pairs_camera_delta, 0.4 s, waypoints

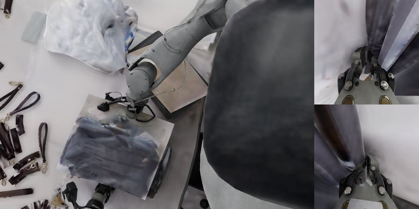R -107 101 928, -26 78 57, 27 -51 82, 0. L -172 272 893, 24 -49 84, 22 -81 -54, 0. Camera 944, 0 -21 -98

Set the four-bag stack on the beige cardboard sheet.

R: position x=-1 y=+16 z=-24 rotation rx=-2.8 ry=-1.4 rz=-1.1 | L: position x=+7 y=-23 z=-10 rotation rx=+3.0 ry=+0.5 rz=+0.9
